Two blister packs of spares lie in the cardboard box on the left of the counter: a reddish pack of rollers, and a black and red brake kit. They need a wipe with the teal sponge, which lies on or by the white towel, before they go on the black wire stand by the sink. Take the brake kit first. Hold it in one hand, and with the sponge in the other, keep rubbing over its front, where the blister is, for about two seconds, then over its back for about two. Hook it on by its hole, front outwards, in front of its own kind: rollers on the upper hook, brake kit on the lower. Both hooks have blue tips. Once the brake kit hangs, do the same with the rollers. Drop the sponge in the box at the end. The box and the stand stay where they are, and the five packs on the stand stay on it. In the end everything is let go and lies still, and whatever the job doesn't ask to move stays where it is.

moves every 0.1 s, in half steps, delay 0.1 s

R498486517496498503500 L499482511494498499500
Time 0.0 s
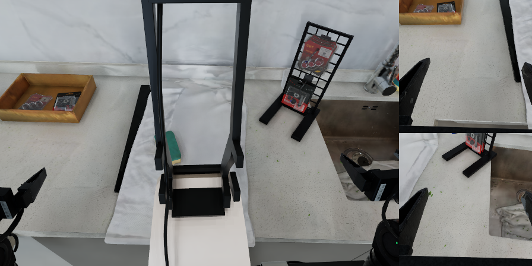C549 R583595319493534594600496509102 L419598310499536593600503499101

R493470535493496505500 L497462523489498499500
R478454572485494508495 L492432553480496499490
R469446601479492509495 L492414575471496498490
R477468606477500506495 L488418603467494498488
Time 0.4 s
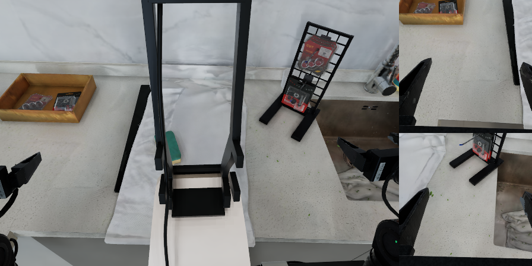C549 R580586329489538592599500512097 L418587318497547588600503501092

R466490586480498503500 L490452570480496499492
R421500592478482507500 L488462578479496498500
R392508605479480505500 L485472601474494498492
R384518615481486501500 L479472641472494497493
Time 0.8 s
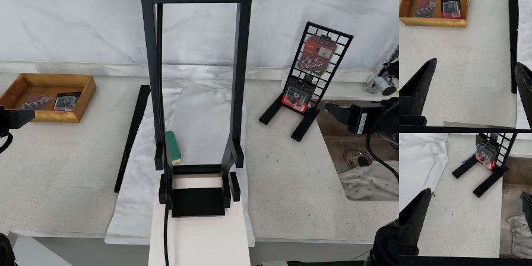C549 R572581346487545588599505512095 L415578335494561579600503505082

R373546598479484498495 L480504639471496496490
R366560585480486494495 L474520638471494496493
R362570563483488493495 L472540633472492497492
R359576547485488494500 L471554630473494495495
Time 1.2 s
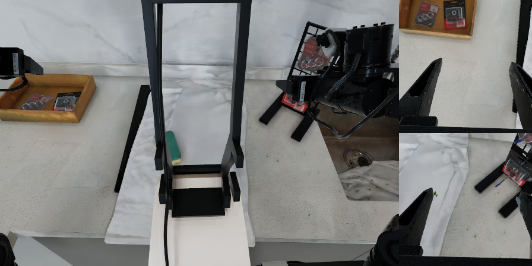C549 R550588362482553583598506518090 L410580361493575566600502508071

R358582528488486493500 L469572617473494495500
R358586515489488494500 L466584611475492496500
R360592495491488495500 L467598600477494497500
R362594483492488494500 L466606593477494497500
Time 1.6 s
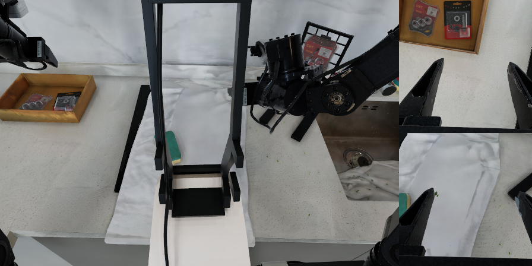C549 R526600367479557579597505523088 L404595383493585552599501512069

R368596466493488492500 L466616577477494497500
R371596456495488493500 L468620569480494496500
R379600442497488494500 L473612551482494495500
R385600434497488494500 L477600540484494496500
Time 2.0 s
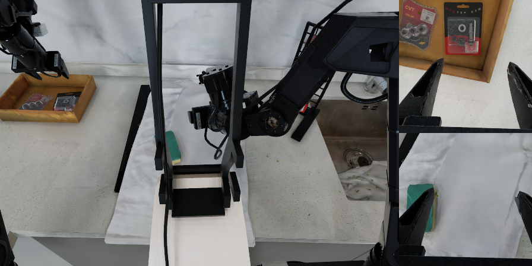C549 R503615361477559577596502527088 L398618396493592539599501516069

R404594433497488494500 L484570526488496498500
R444560456497492496500 L492532516
R476530481 L497508505
R492506498 L498496504
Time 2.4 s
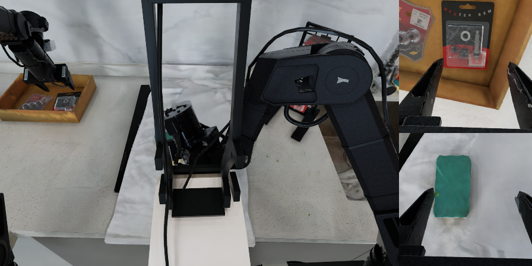C549 R491627352475561575594499533088 L396627399493594534598501518069

R495496502
R496496503
R496496503
R497498501
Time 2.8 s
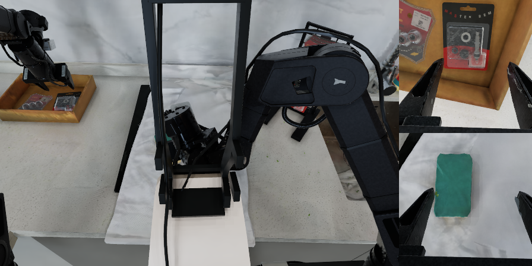C549 R491627352475561575595499533088 L396626399493594534598501518069

hold
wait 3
R496504500 L500506500
R494510499 L500512500
R492512498 L498514499
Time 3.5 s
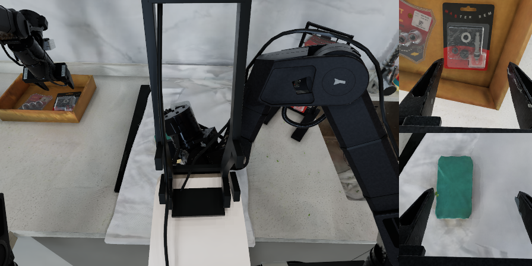C549 R490626352474560575595500532088 L395626399493594534598501518069

R493518496 L498516499
R490518497 L497518501
R490518497 L498520499498502499500
R491518495501498498500 L498520499
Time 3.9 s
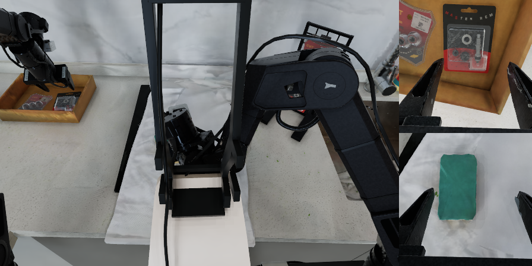C549 R489629352474560575595500532088 L395628400493594535598501518069

R491518495 L498520499
R491518495 L498520499
R491516495 L498520499
R491516495 L498518499
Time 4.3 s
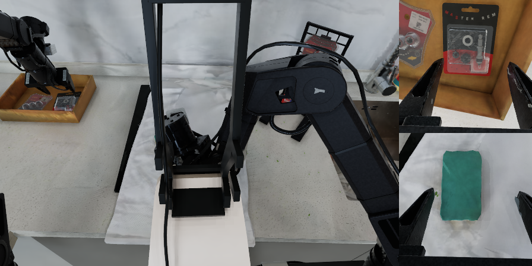C549 R488632352474560576595500532088 L394631400493594534598500518069

R491516495 L498518499
R489518494 L498520499498504499500
R489518494498496499500 L498520499
R489516494 L498520499
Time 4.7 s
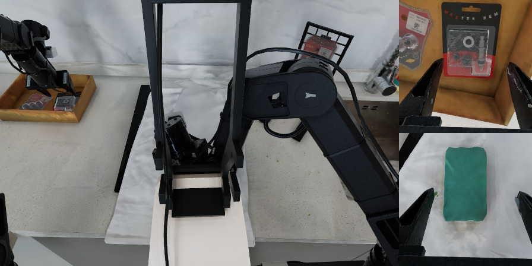C549 R486634351474560575595500532088 L394634400494594534599500517069

R491516495 L497518501
R490516497 L498518499
R491518495 L498520499
R493518496 L499520497
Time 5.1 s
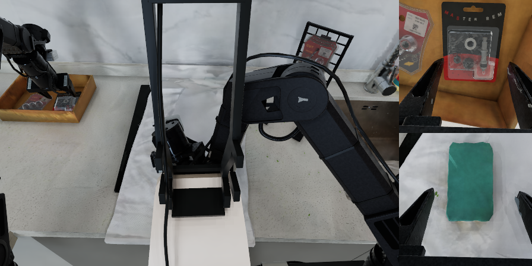C549 R485637351474561575594500533088 L393636400494594534599500517069

R492518498 L498520499
R492516498 L498520499
R496516500 L500520500
R497518501 L502520501
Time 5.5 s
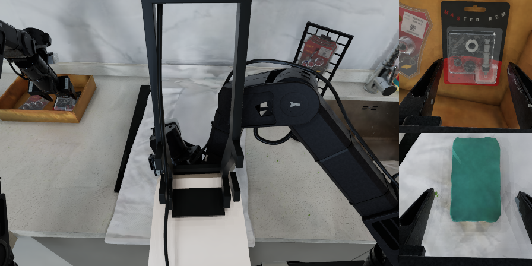C549 R483639351473560575594500533088 L393639400494594534599500517069

R499518502 L502518501
R500518504 L501518503
R500520504 L501518503
R500518504 L501518503
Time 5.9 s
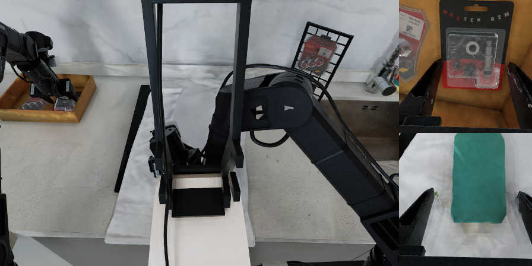C549 R483641351473560575594500533088 L393641400494594534599500517069

R501512503 L502518501
R501508503 L504516502
L502516501
L502516501
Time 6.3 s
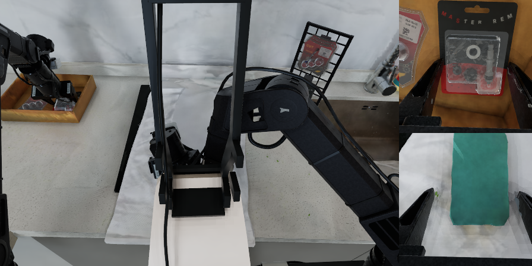C549 R483643352473561575594500533088 L393643401494594534599500517069

L503518499
L503518499
L503518499
L500500500500500500500
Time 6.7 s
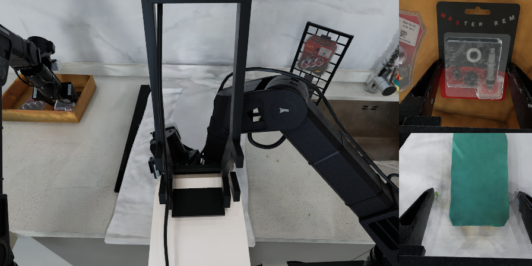C549 R483643352473561575594500534088 L392644402494594535599500517069

L500500500
hold
hold
R500500500500500500495 L501502498500500500494
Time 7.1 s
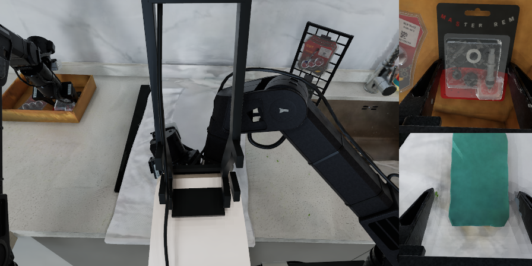C549 R483643352473561575594500534088 L392644402494594535599500517069

R500500500500500500495 L501502498500500500494
R500500500500500500460 L502500501500500500460
R500500500500500500460 L502500501500500500460
R500500500500500500460 L502500501500502500460
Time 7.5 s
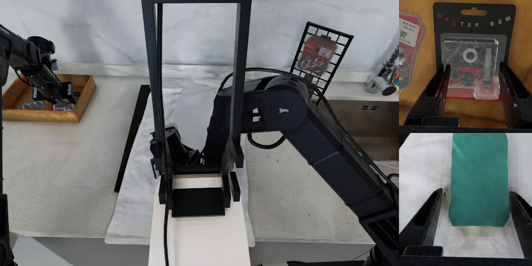C549 R483643352473561575594500534052 L392644402494594535599500517032

R500500500500500500460 L500500500500500500469
R500500500500500500460 L500500500500500500470
R500500500500500500460 L500500500500500500470
R500500500500500500460
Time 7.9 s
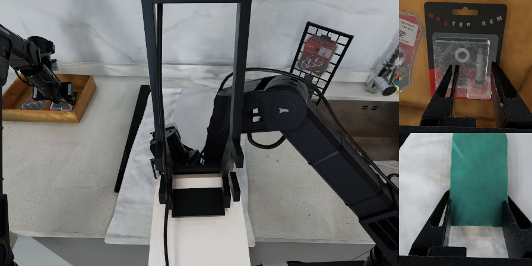C549 R483643352473561575594500534046 L393644402494594535599500517032

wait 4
L501478498
L500456496
L503422495
L501394498
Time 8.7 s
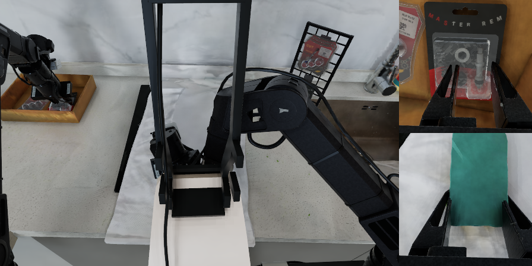C549 R483643352473561575594500534046 L393639399495595532599500517032

L519392494506506501490
L538404488504512500490
L579428474502520501490
L610444468502528501490
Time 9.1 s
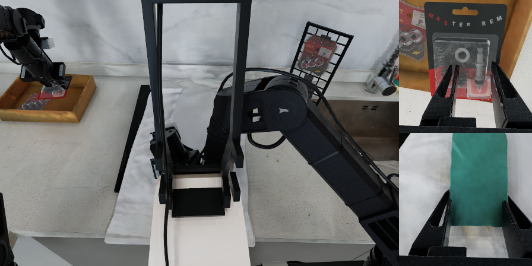C549 R483643352473561575594500534046 L400622397496594534599501511032

L630450461501534498490
L631450459501534498490
L631452459500536500490
L634456458500536500490
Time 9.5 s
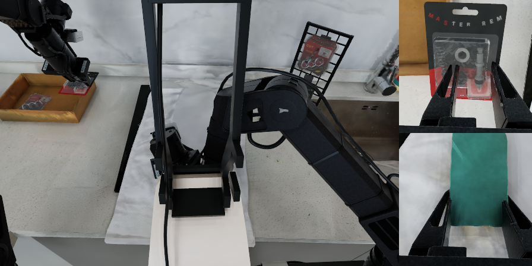C549 R483643352473561575594500534046 L425613390504594534599501487032

R504478500 L634462456501536498490
R510456503 L635466454501536498490
R528416508502494501490 L634470456500536500490
R541382513501486503490 L634474456500536500490
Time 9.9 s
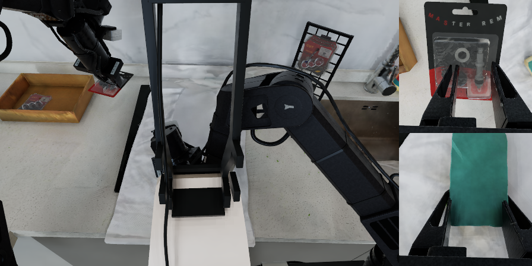C549 R485639352473562574593498536046 L451607381511594531593501464032

R567368520502474505490 L636480457501536498490
R587366528502464508490 L637486455499536497490
R606372534502462508490 L621490460498532499490
R611370534504462509490 L605490470501526498490
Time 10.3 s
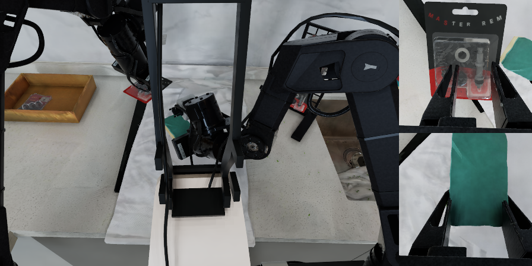C549 R498619354453564561579499561046 L476604373519594527582500442032

R604376531505466507490 L572492480501518498490
R598384529505472507490 L549494485500512500490
R568404530505478507490 L523496494502506501490
R545422535506486506490 L509496500
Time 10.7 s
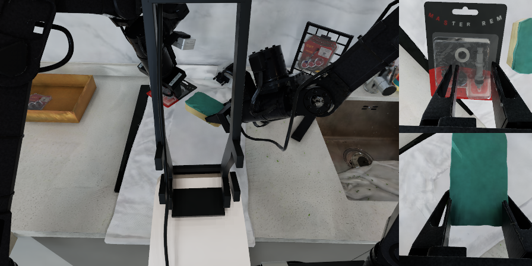C549 R514602357438563547561502579046 L486604370521594526576500435032

R496452541504492502490
R461476547501496498490
R438498544
R431514536
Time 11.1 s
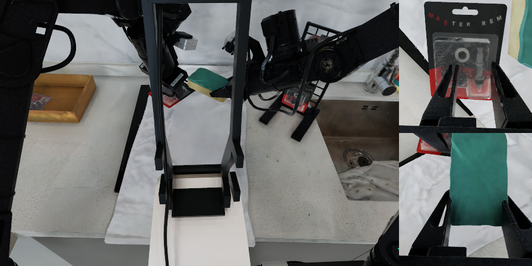C549 R510594366435560546558500582046 L487603370521594526576500435032

R451532519496498495490
R473544508496498495490
R488546501
R495540497496500498490
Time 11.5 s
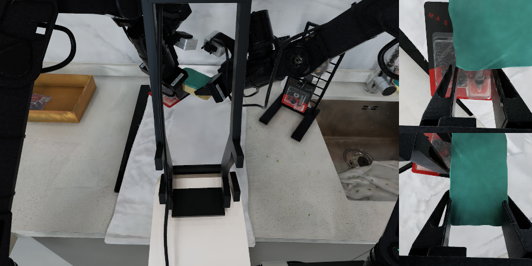C549 R504599370436562545557500582046 L487603370521594526576501435032

R500528496
R503520495
R503516495
R504516493
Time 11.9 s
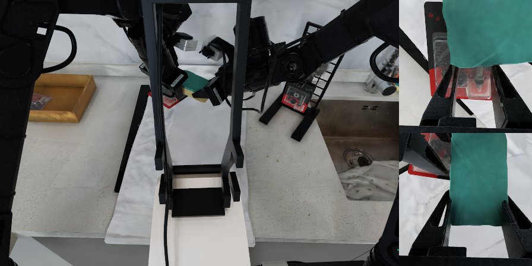C549 R503600370435561545557500582046 L486604370521594526576501435032

R504516493
R504514493
R503514495
R503512495
R503512495
R503510495
R503510495
R502508496
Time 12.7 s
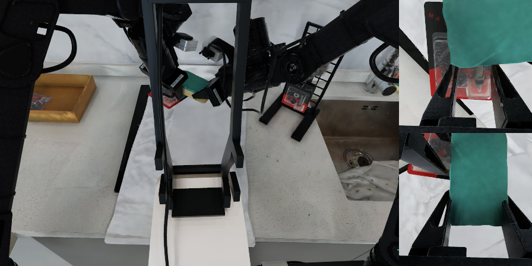C549 R503601370435561545557501582046 L486604369521595525576501435032

R502508496
R502506496
R488504505
R476500512
R482500504
R493500492 L506496497
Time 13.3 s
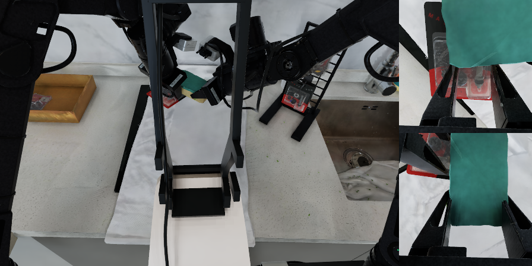C549 R501602371436563544558501582046 L486604370520595526577502436032

R509500482 L506498497
R522500476 L506496497
R525498479 L502496501
R524500485 L494498506
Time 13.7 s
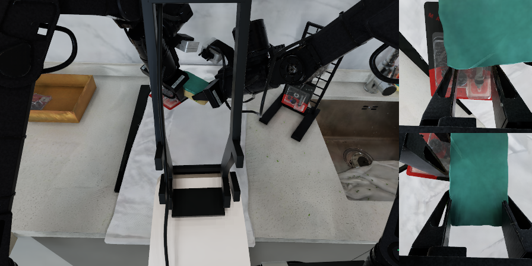C549 R504602368435562545558501582046 L488604368522595524575499434032

R505500503 L491498509
R488500514 L492500507
R474502520 L492500502
R465504522
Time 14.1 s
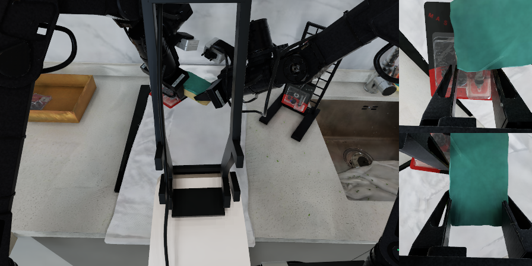C549 R503601369435562544557501582046 L486604370520594527577502436032

R478502507 L503502495
R495502493 L510500490
R511502483 L511500492
R523500478 L510498494
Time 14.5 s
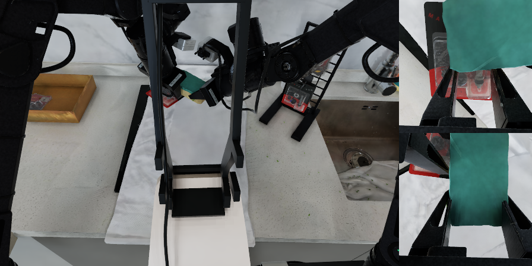C549 R502602369435562544557501582046 L486604370520595526576501435032

R526500482 L504500500
R526502489 L497500505
R507504504 L491502509
R490504515 L491502509
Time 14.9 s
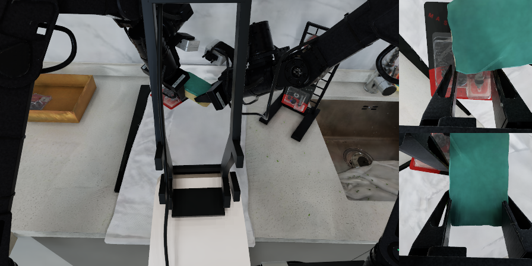C549 R505602368435562544557501582046 L488603369522594525575500434032

R475504521 L494502503
R467504523
R480504508 L503502495
R494502494 L509502491
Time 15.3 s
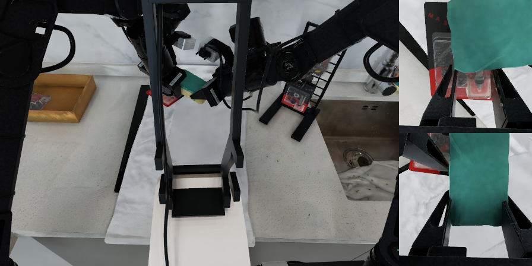C549 R501602370436563544557501582046 L485604371519594527577503436032

R511502483 L509500491
R523500478 L509498496
R546490465 L503496499
R567482454504500502490 L496498507
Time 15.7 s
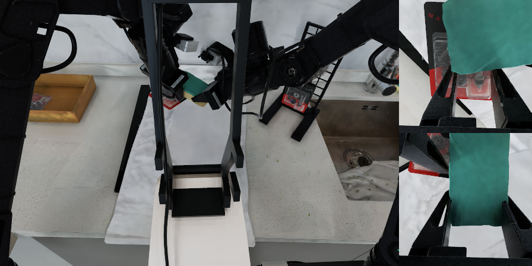C549 R505602367435562544557501582046 L488604368523594524575499434032

R575480454 L490500510
R567476459504500505490 L489500508
R533502472507500508490 L490504502
R503522490512502511490 L494516494495500504490
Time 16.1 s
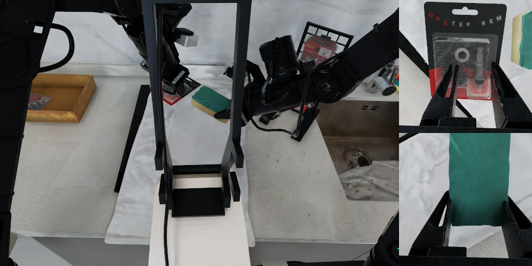C549 R517606357437566542557502582046 L488601370524593528576500435032

R479536500510502510490 L496520491493502505490
R472548501505500507490 L498516492494502503490
R446522525505500507490 L500510496
R424496545507500508490
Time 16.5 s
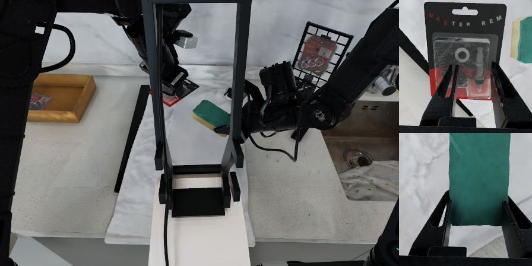C549 R515618355437565543558502582046 L487603370522594526576500435032

R424464553511498513490
R441450543510498512490
R464442529510500512490
R477430522513502514490
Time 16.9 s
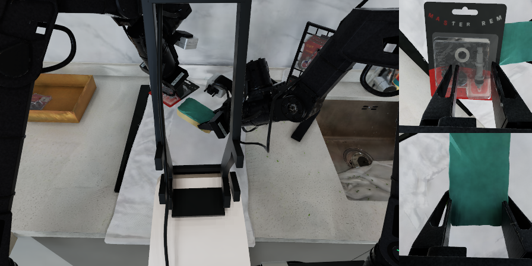C549 R505616361436564543557502582046 L487603370522594526576500435032

R485442515511502513490
R484446517511500513490
R486454518510500512490
R486456518510502512490
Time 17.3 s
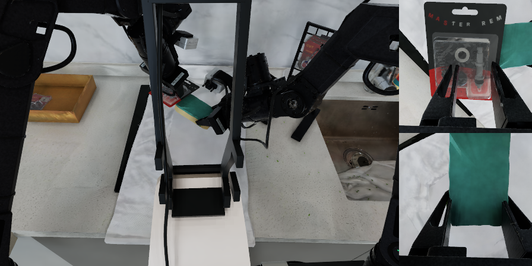C549 R505615361436563543557501582046 L487603370522594526576500435032

R488458518510502510490
R487458516510500510490
R490468510507500508490
R494482506504500505490
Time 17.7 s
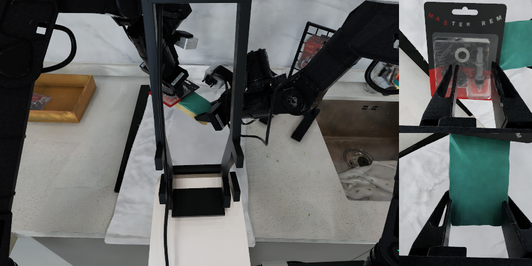C549 R504611363434560545557501582046 L487603370522594526576500435032

R495490504
R496492503
R498494504
R499496502
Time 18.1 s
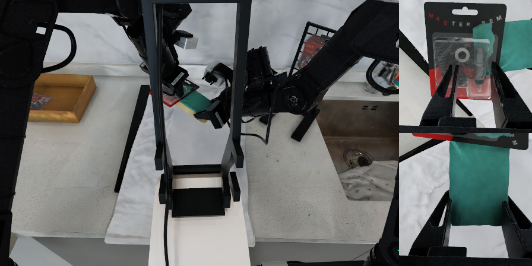C549 R504610363434560546557501582046 L487603370522594526576500435032

R499496502
R499496502
R499496502
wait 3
R483498507
R466498516
R471502498
R486504479
R509502466 L502504496
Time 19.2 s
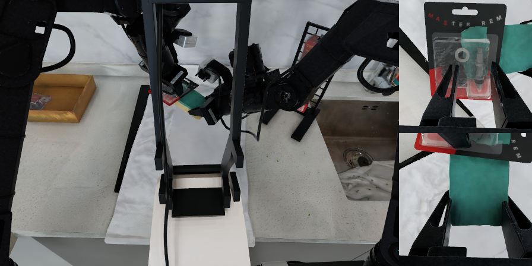C549 R501610364434559547558500581046 L487602370522594526576500435032

R526502464
R535498478
R538498493 L495500504
R515498515 L494502503
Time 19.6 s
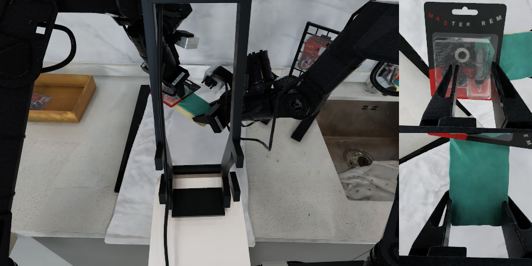C549 R505610359433559545556501583046 L488602370524594526576499435032

R491500529 L495502502
R471502532 L496502498
R462502529 L501502494
R474500506 L504502493
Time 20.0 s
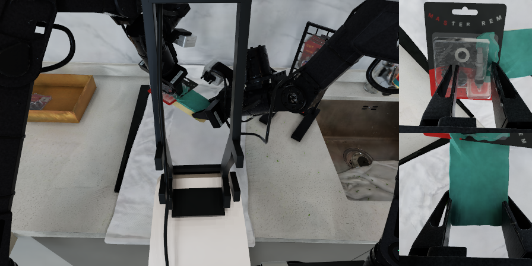C549 R501609364434559545557500582046 L486603371522594527577501436032

R489500483 L506500494
R511500472 L505500496
R527498467 L504500502
R535498480 L499500506
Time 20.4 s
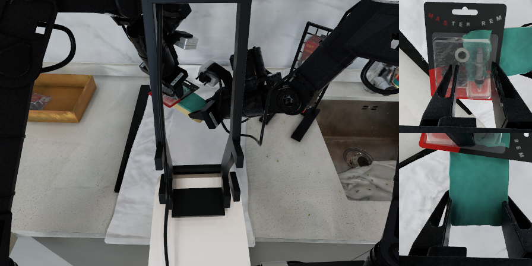C549 R502610361434559546558500582046 L488603369523594524575498434032

R537498495 L495498509
R514496516 L494500506
R491498529 L494500503
R472500531 L496502500
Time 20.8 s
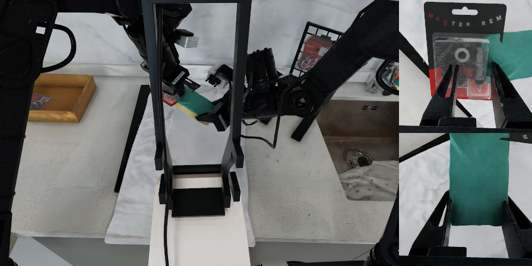C549 R505609360433559544556501583046 L487602370523594527576500435032

R462500529 L501502494
R473500508 L505500491
R488500484 L506500492
R511500472 L506498497
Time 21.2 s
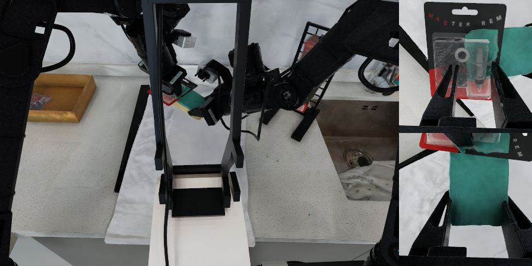C549 R500609363434559546557500582046 L486603370521594526576500436032

R526498468 L504498500
R550502461498500499490 L499498506
R570508458497500496490 L495500509
R600500461496508495490 L494500506
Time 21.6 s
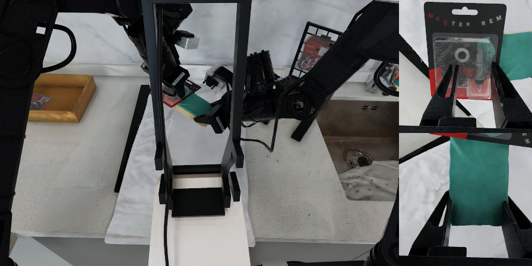C549 R507610356433559545556501583046 L488603369523594525576499435032

R625494469495518493490 L498500504
R639486477493528492490 L502494501
R641476487493536492490 L502494501
R642474485495542493490 L520502501512498490490
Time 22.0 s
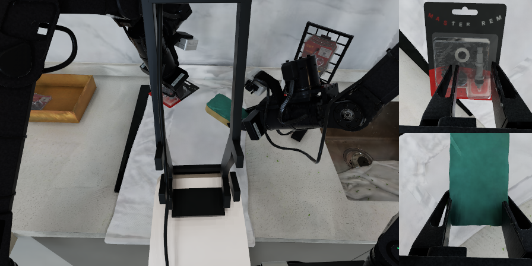C549 R530606352442563552568502573046 L487604370522594525576500435032

R643474479497544494490 L539508503522498484490
R642484467497546494490 L570518496536498471490
R641490462497550494490 L595526496548498460490
R637498451495556493490 L604534492556498455490
